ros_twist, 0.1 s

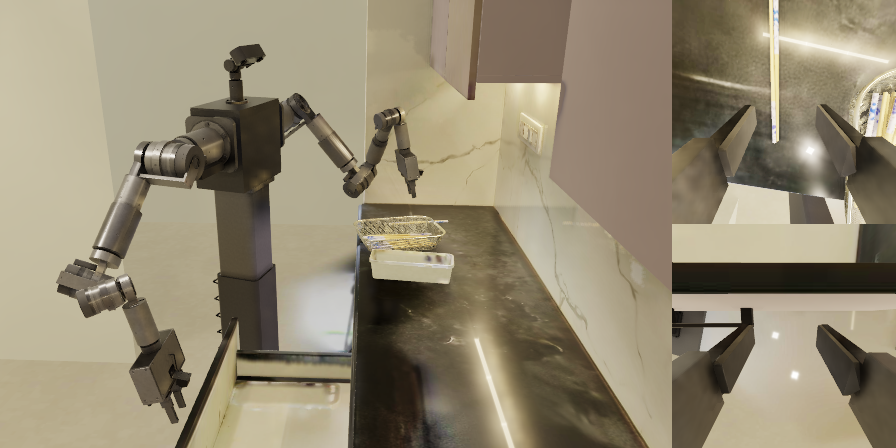R 261 -799 176, 23 7 -97, 28 -96 0, 43. L 487 414 341, 19 9 -98, 48 -88 1, 42. Camera 944 -1678 989, -32 88 -34, 94 34 0

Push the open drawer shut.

right_twist: {linear: {x: 0.047, y: 0.016, z: -0.042}, angular: {x: -0.01, y: -0.08, z: 0.01}}
right_gripper: {position: 0.042}
left_twist: {linear: {x: 0.000, y: 0.000, z: 0.000}, angular: {x: 0.00, y: 0.00, z: 0.00}}
left_gripper: {position: 0.043}
